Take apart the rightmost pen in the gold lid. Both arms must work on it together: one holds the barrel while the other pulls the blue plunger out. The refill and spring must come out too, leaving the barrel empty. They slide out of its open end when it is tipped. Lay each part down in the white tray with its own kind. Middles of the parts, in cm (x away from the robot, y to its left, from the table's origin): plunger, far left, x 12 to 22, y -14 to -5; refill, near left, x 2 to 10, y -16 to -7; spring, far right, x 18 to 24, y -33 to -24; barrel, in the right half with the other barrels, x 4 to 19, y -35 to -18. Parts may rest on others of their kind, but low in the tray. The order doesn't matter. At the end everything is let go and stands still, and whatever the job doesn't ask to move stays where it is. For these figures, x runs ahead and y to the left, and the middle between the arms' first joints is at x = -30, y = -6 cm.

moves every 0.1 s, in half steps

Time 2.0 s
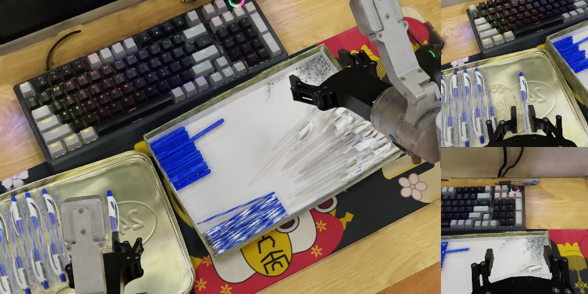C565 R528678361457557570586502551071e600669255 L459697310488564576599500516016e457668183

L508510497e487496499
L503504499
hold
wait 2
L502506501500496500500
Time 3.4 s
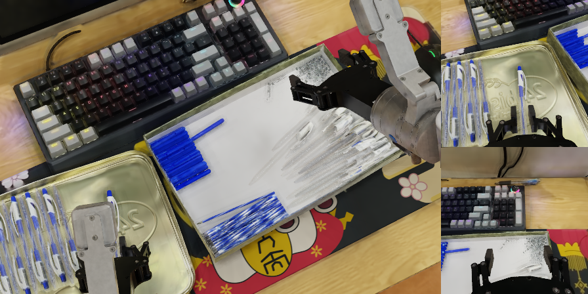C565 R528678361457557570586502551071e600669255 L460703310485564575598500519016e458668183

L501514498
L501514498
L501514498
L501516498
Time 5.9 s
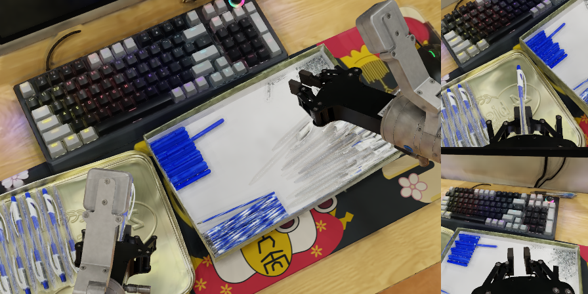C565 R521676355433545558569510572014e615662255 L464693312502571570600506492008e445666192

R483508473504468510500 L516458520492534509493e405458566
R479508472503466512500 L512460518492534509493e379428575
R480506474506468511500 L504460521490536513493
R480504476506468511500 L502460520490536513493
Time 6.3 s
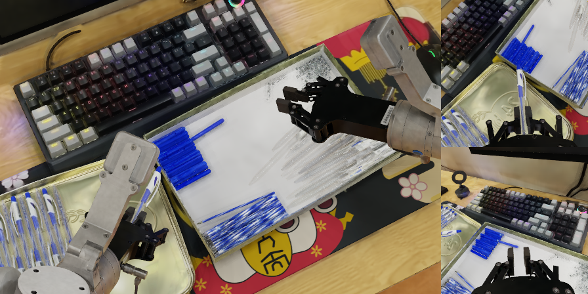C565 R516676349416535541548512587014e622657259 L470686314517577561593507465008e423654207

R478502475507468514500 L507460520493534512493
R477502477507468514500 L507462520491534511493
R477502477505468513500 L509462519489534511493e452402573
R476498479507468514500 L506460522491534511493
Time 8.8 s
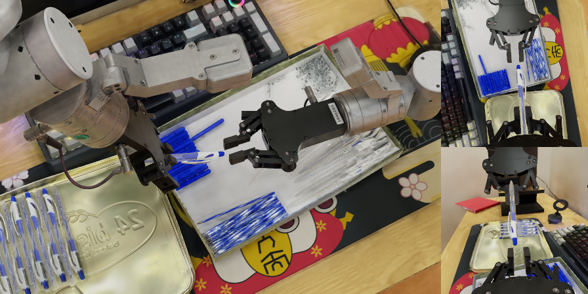C565 R498674330405500467467500595014e607656288 L481663324533593512533501406008e415594251

R488486486
R490490493e511486511
R488492497e511482515
R494496498
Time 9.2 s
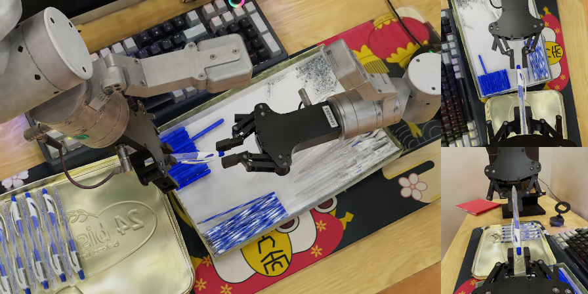C565 R496672328405500467467501595014e609654289 L481663324533593512533501405008e415594251

R494496498
R494496498
R496498498500500500486
R497500501500500500486e505490509
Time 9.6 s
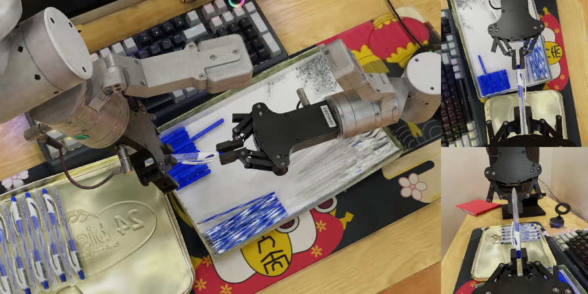C565 R495671328405500467467500595005e609653289 L481663324533593512533501405008e415594251

R497500501500500500494e505490509
hold
hold
hold
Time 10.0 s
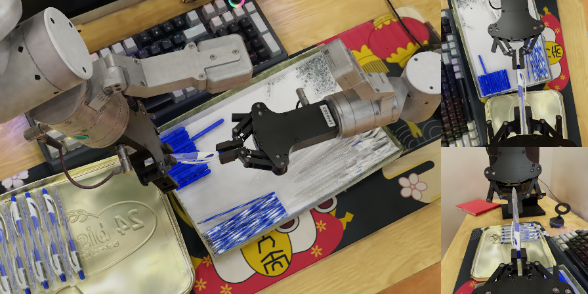C565 R495671328405501467467500595005e609652290 L481663324533593512533501405008e415594251

hold
hold
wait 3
R504502500 L498498499
R510504502 L496496498
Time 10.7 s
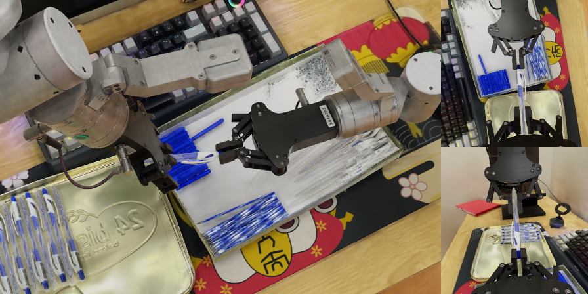C565 R495671328405500467467500595005e609652290 L481663324533593512533501405008e415594250

R517510505 L487490495
R525518508 L475486492
R528520510e512486507 L465480490
R530520511e513482510 L459476485
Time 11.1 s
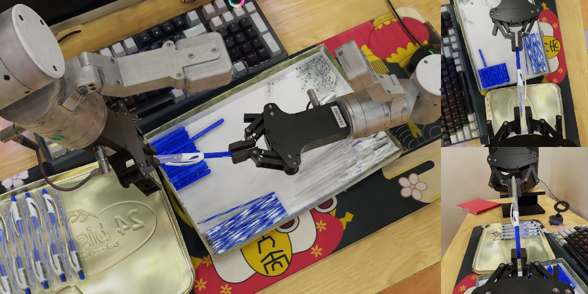C565 R500674329405499467467500595005e611651291 L475659322533593512533501405008e413592247

R528518512 L458476487
R520512509 L466480488
R515508506 L474484489
R511506505 L478488491
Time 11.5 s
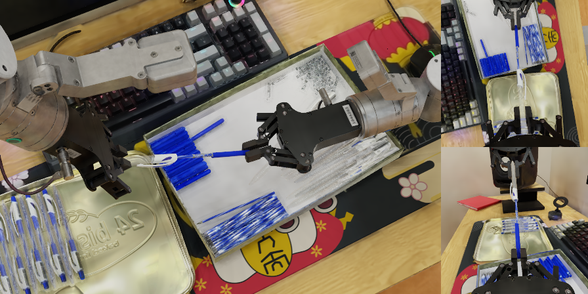C565 R503676330406500467467500594005e612650292 L469655320533593513533501406008e411589242

R509506504e507484509 L482490492e497476486
R507504503e508482512 L485492494e498474488
R508506506 L484492496
R505502504 L491494496
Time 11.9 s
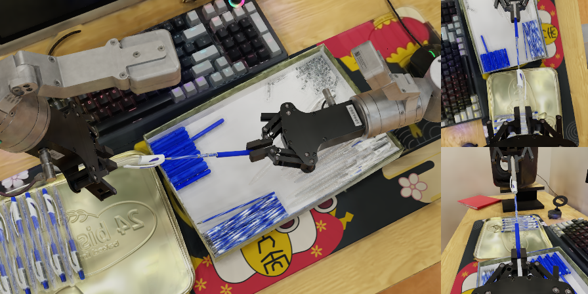C565 R505677331405500467467500595005e613648293 L466654319533593513533501406008e410586240

R504502502 L492494494
R504502502 L490494493
R506502502e504486510 L489496495
R504502502e504486510 L495498496e502484494
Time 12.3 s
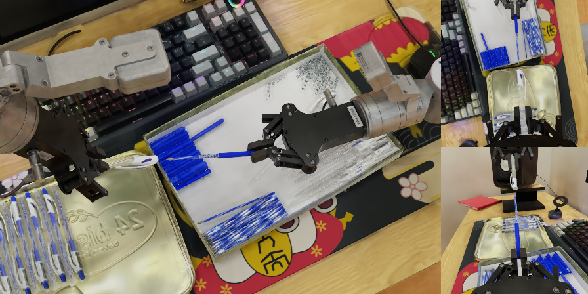C565 R505677331406500467467501594005e613647294 L464652318534593513533501406008e410585238

R503502503 Le503484497
hold
hold
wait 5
R523506516501508492496 L511508505501498498493
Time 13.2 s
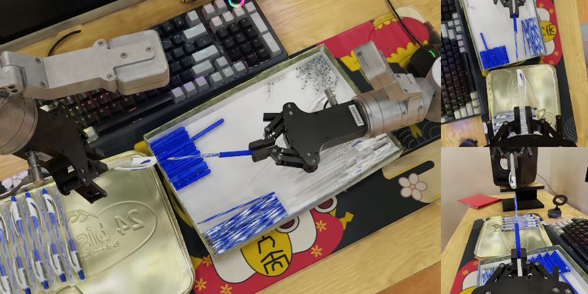C565 R506678332405501468468501595005e614645294 L464653318533593513533501406008e410584238

R550510532501516483496 L521514511504496495493
R566516534501516477496 L534522512503496493493
R567516533501516477496 L539526515504494491493
R554512527501514481496 L536524513503494493493
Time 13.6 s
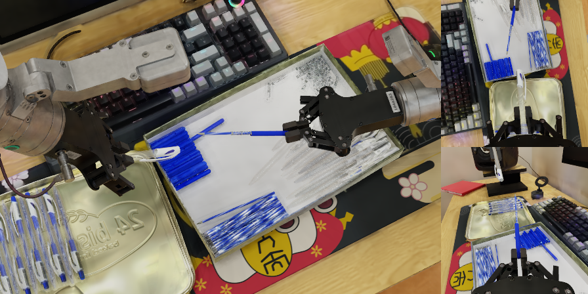C565 R517680339403515480481503598005e623637292 L471657322537591518537503407008e410588240

R550514525501514481496 L542528513504494491493
R553514529500514480496 L554534521505492487493
R556512528500514480496 L553538518504492486493
R551512528501514481496 L553538518505492487493
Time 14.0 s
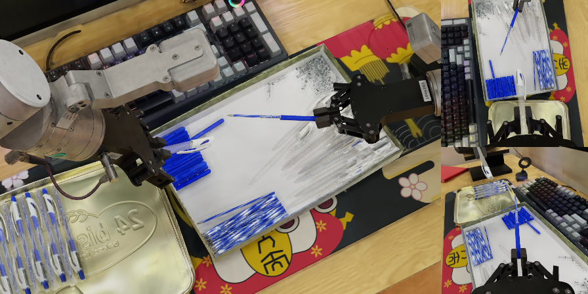C565 R528682346405528491492505600005e630630290 L481663326544587525543504410008e411595244

R552512526501514481496 L556538522505490487493
R554512527501514481496 L559540519504490486493
R534508517501508487496 L537526511502496490493
R534508517499508487496 L537526511504496491493
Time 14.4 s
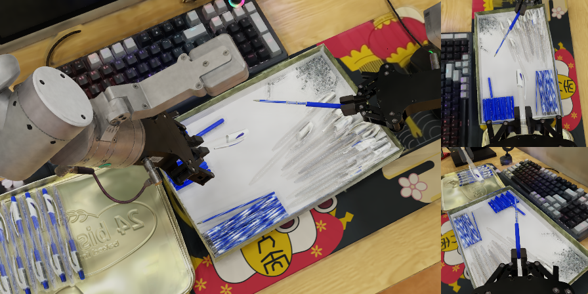C565 R537684351408539499501504600005e634624288 L491669330549582531548504412008e412604247

R543510522500512485496 L546530524507490490493
R553510529501514481496 L561540521505490487493e519566517
R534508517499508487496 L538524512502494490493e511548509
R533506518501508487496 L537526511502494490493
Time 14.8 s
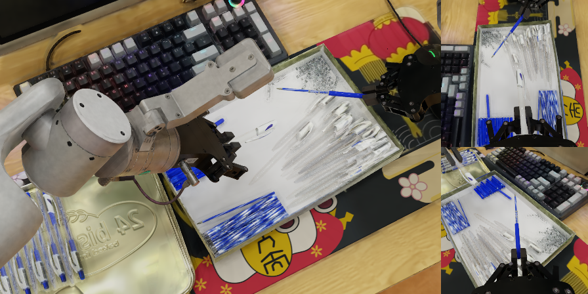C565 R545686356413548507510504599005e636618287 L500675335553577537553504416008e415614250

R544510525500512485496 L544530523507490488493
R553510529501514481496 L559542520506492485493
R532506516501508487496 L536528513501494492493
R523504512499506487496 L536526513501494492493
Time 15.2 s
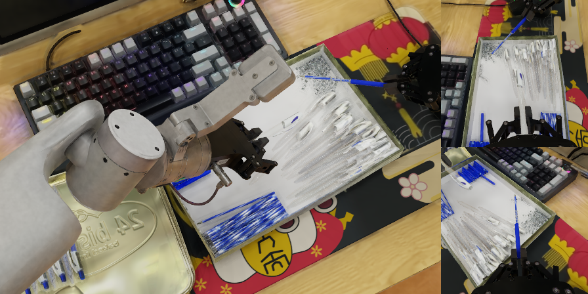C565 R553688360419557514518502598005e638614286 L509680339556571543558503419008e420622252

R527506518499508482496 L546530524505490487493
R530500526500508480496 L557542520505490487493
R517498516501506487496 L534528512503494493493
R502490512499502487496 L532530511500498494493e527538507
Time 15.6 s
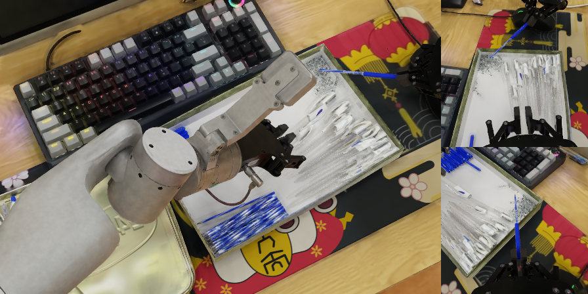C565 R558689364428567517523500597005e638613286 L518686343558565549563502422008e425630255

R499492508494500478496 L538540523502496494493e538544512
R488484512496498479496 L549548517500496494493
R484482513496498479496 L541550515
R485480515495498476496 L535556515
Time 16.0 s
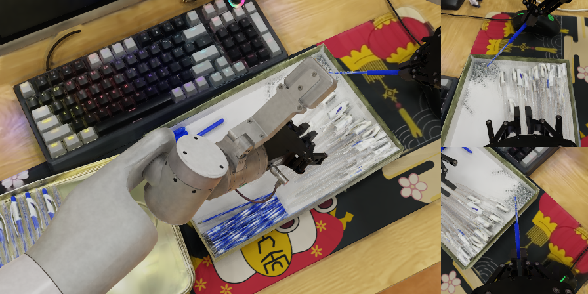C565 R559688366442580514524500597005e636615289 L527695347560562551564501423008e433637257

R479478513496498479496 L518550508
R475478507497498481496 L506542500
R478482501497498486496 L498526499499500502514
R480484502498498490496 L498512499499500502509
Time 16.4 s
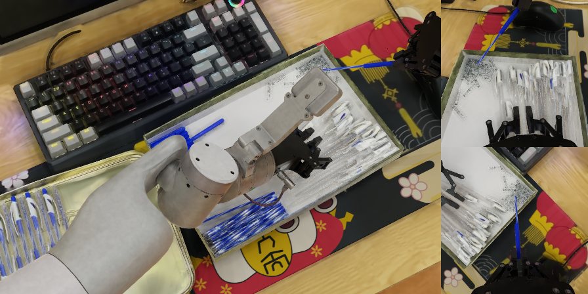C565 R557684368454588511523500597005e632617293 L529701348559562551564501423013e437639259

R489492500 L498506499497500501506
R492496499 L496504498
R505490487499492508496 L494490498
R516478477498486514496 L493478497
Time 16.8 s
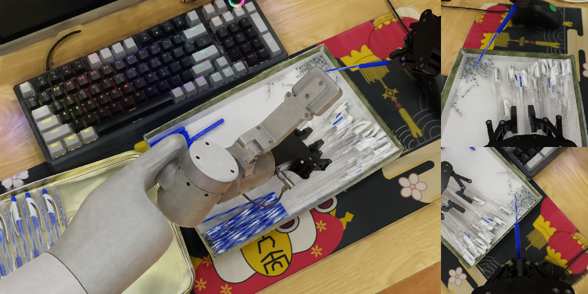C565 R556681366450586508518501598005e632617294 L529700347559563550564501423016e436638258

R501498468497482516496 L488460493
R472520458496476520496 L481450488
R455532448495472522496 L470458472502510501500
R453534447495474522496 L463470460502518501500e453480472
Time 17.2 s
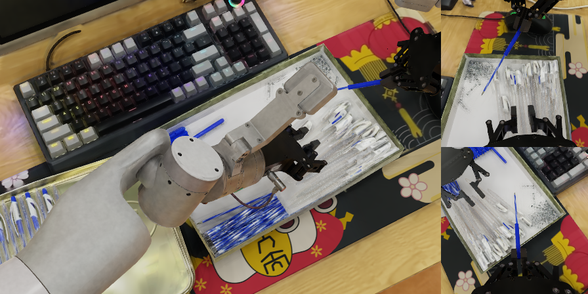C565 R550684358437577498500503600005e633618292 L525692342562563547560501420016e430635256

R451532447495474522496 L458486461499518502500e458484471
R453532447495474522496 L466494462500518500500
R451532447494472524496 L472496469502516501500
R452532449495474522496 L473500471499512502500
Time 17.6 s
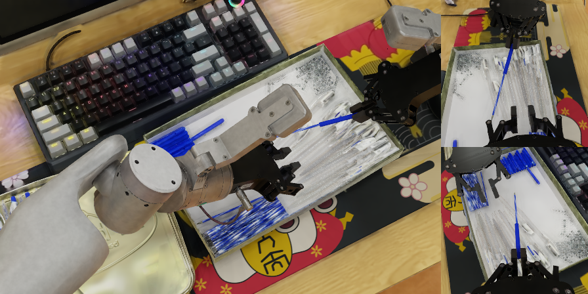C565 R541688349428567485482503598005e630623293 L519691335567563539550501413016e423632251

R470520468495486511496 L485498485499508502500
R475516472495486511496 L489498491499506502500
R471516470496484514496 L489498489
R469520470497486512496 L486500492502504501500
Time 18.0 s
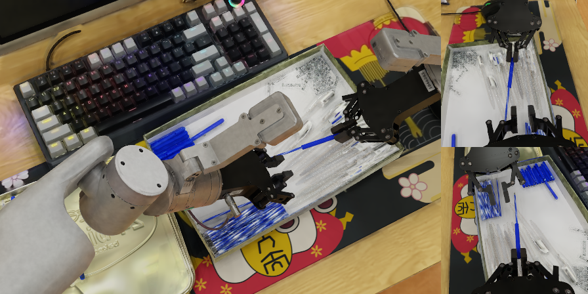C565 R534692342423558474469502595005e626629295 L516691332568564535545501411016e421630250

R479514478499490508496 L492500492
R484512480497490507496 L494500498
R486512481497490507496e488502512 L497500497500502500500
R485510485498492506496e490496513 L497498497
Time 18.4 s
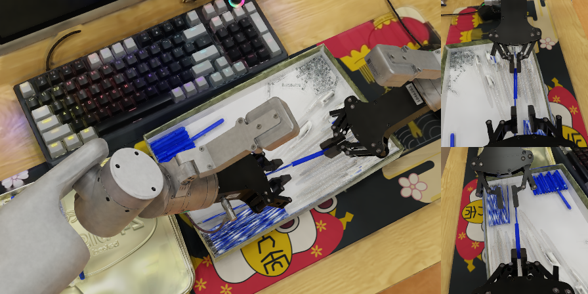C565 R531694338422553468463502593005e624631296 L516691330569564534544501410016e420629249

R488504493501494503496 L494500498
R486502492500494504496 L494500498500502500500
R488506488498494506496 L496500498
R488508486498494506496 L496500500
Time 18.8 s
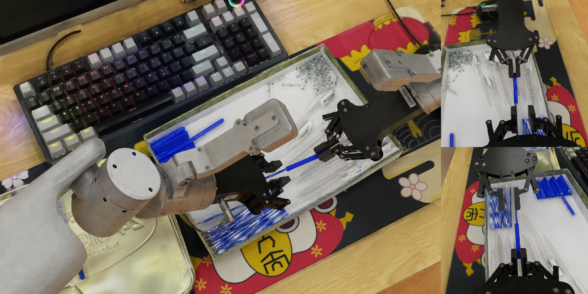C565 R529695337421551465459500591005e622632298 L515690330570564533543501410016e420629249

R491506490 L496500500
R496504494e499492508 L496500500
R498502495e500490506
hold
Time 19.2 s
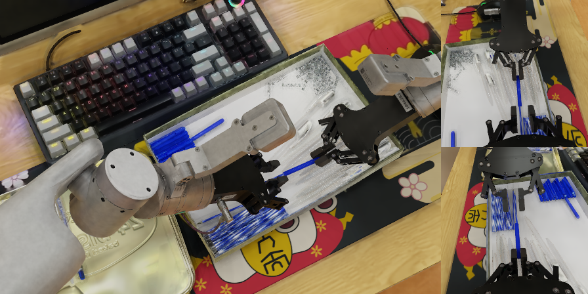C565 R528696336421550463458501591005e621631299 L515691330569564534543501410016e420629249

hold
hold
hold
hold
L498508504
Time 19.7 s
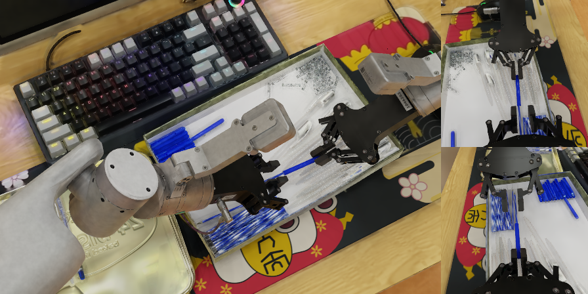C565 R528695336421550464458500591005e621631299 L515691330569564534543501410016e420629249

L498516506
L498518506
L498514504
L501512503
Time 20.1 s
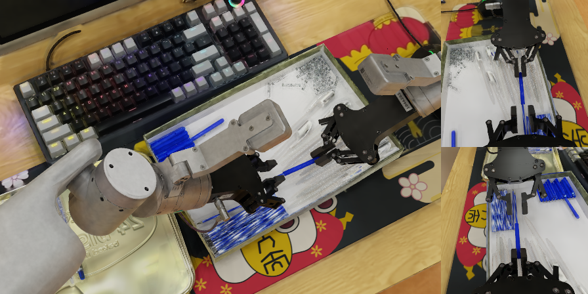C565 R528696336421550463458501591005e621631299 L514693331569564534543502410016e420630249

L502516501
L501518498
L500516500
L502510501500500500484
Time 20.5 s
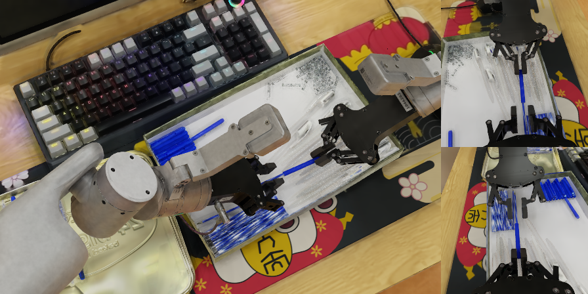C565 R528696336421550463458501591005e621631299 L514696331569564534543502410012e421631249

L502504501500500500484
L500502500498500499493
hold
hold
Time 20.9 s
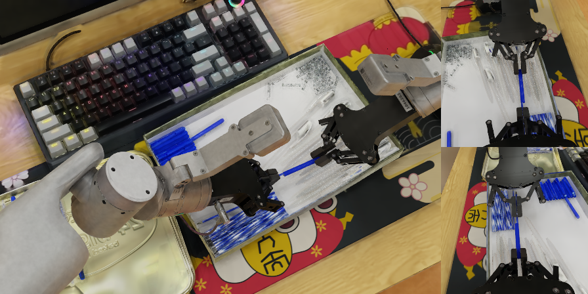C565 R528696336422550463458501591005e621631299 L514696331569564533542501409001e421631249

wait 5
R502500501 L493500495
R504500502 L486500492
R508500506 L471500486
R512500507 L461500479
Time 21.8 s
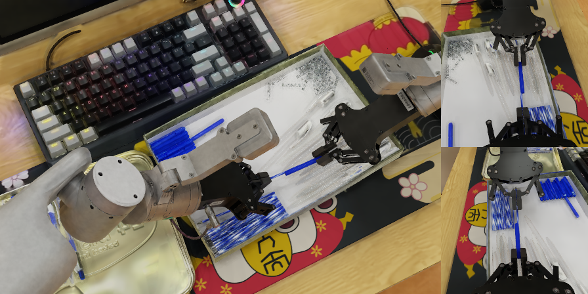C565 R529696336422550463458501591005e621631299 L511696330570564533543501410001e419630248

R510500507 L457502479
R509500504e503484508 L457500479
R496498520e488488519 L469516480501496503500
R483496541 L480534481501490503500
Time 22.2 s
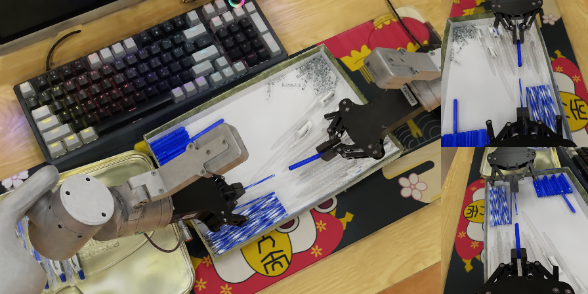C565 R530696338422550463458501591005e621630300 L503697327568564535544502410001e415629242

R452492541 L495538481498494499500
R436498534 L498534488
R445500522 L499524497
R442502508500500500496 L501512498500500500514e504514495
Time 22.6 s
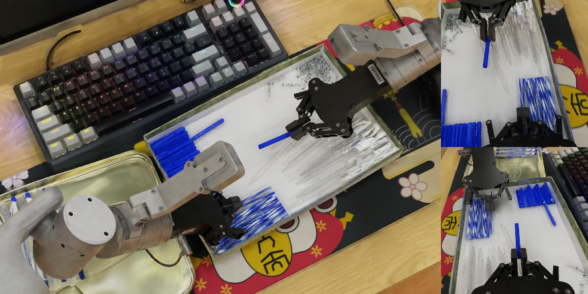C565 R519695346421550464459500591005e611633306 L502704324568564536547501412002e415632240

R435508501501502498496e468500519 L500506500500500500509e502510494
R427508497e465500520 L501502498500500500506
R427504497
R426504499501502498496 L500498500
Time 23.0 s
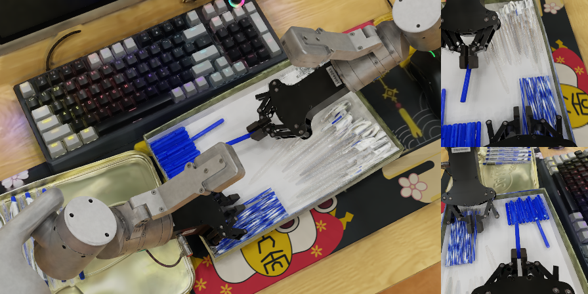C565 R505697346421551466460500592005e603634310 L502704324568564537547501412009e416633239

R429508498
R429514494 L499488497
R429522494 L497478497
R450518494500500500496 L497478501
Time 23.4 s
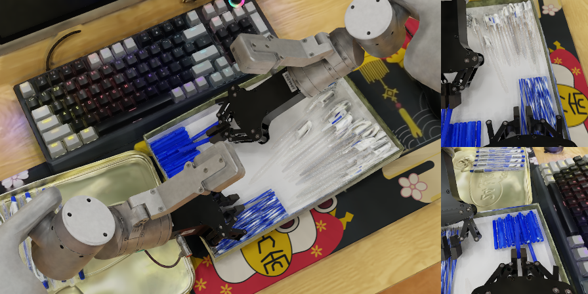C565 R492699346421551466461500592005e594637312 L502702324567564536547501412009e415632238

R471520492 L494478500500500500511
R483530493 L489474495500500500511
R489524491500500500514 L486468498503500499507
R496514494500500500508 L486468496
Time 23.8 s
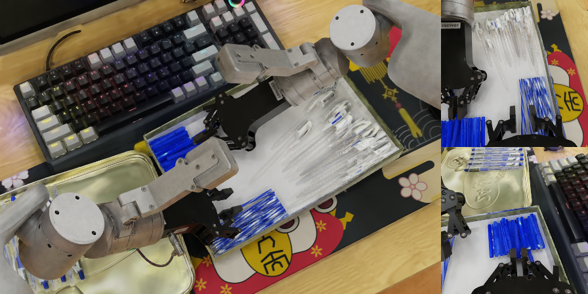C565 R488703345421551467461500592010e591638312 L499697323568564537547501412019e413629237

R499504497 L488470497
L488470497
R504488500 L486468496
R508476501 L486468496
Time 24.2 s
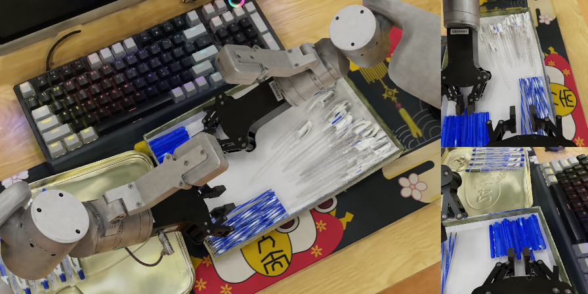C565 R489702345421552467461500592012e592638312 L497692322568564537547501412019e410626234

R517458505500500500507 L488472497
R522452505500500500507e532468507 L491478496
R521456507500500500505e530468506 L493482497
R517472507 L496486498
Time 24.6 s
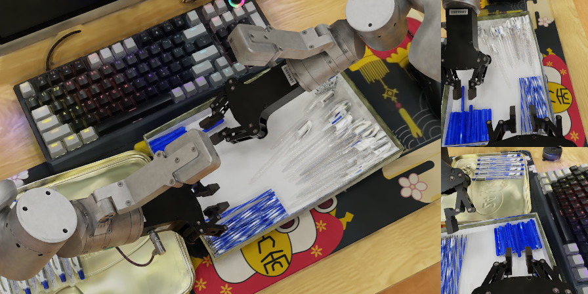C565 R492693346421551467461500592019e597633313 L495688321568564537547502412019e409624232

R512476503 L496486500
R511478500 L496488500
R510480502 L496488500
R510482502 L498490499
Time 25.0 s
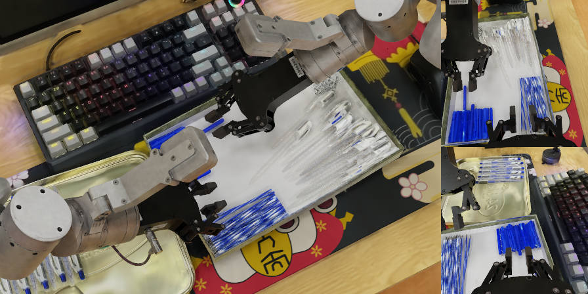C565 R494689346421551467461500592019e600631313 L494686321568564537547502412019e408623232

R508484501 L498490499
R508486501 L498492499
R506486500 L498492499
R506486500 L496492498
